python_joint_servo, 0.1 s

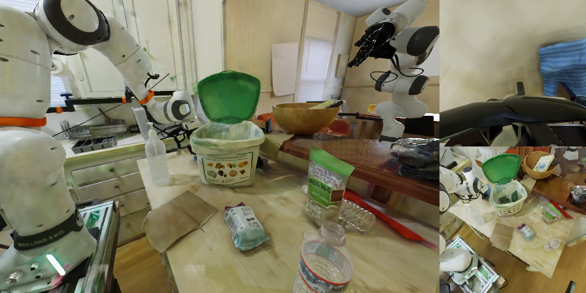R joints 41 17 -9 -125 -10 149 85, 515 297 35, 18 -5 -98, 70 71 9, 40. Camera 283 -509 381, 38 86 -34, 91 -41 -4
arm.servo_j([0.709, 0.301, -0.157, -2.180, -0.182, 2.593, 1.489])
arm.gripper.move(0.040)

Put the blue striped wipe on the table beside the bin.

arm.servo_j([0.703, 0.314, -0.163, -2.176, -0.182, 2.605, 1.490])
